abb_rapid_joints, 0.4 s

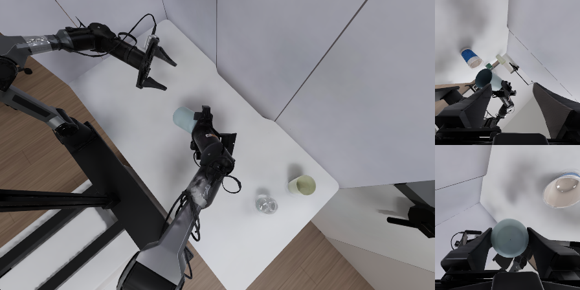R joints 21 94 -74 45 52 43, 343 -54 243, 21 69 -70, -63 -45 -63, 67. L joints 2 92 -60 -83 62 -23, 376 127 282, 39 -86 -31, 75 10 66, 79. Camera 232 -269 832, 19 20 -96, 74 -67 0
T_ROB_R: MoveAbsJ [20.9,94.5,-73.7,44.6,51.6,43.1], vmax, fine, tool0;
T_ROB_R: g_MoveTo 66.7;
T_ROB_L: MoveAbsJ [2.3,91.8,-60.3,-82.9,62.1,-23.0], vmax, fine, tool0;
T_ROB_L: g_MoveTo 79.2;

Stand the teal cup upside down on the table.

T_ROB_R: MoveAbsJ [32.9,99.5,-82.7,14.6,51.6,61.2], vmax, fine, tool0;
T_ROB_R: g_MoveTo 26.1;
T_ROB_L: MoveAbsJ [2.3,91.8,-60.3,-82.8,62.1,-23.1], vmax, fine, tool0;
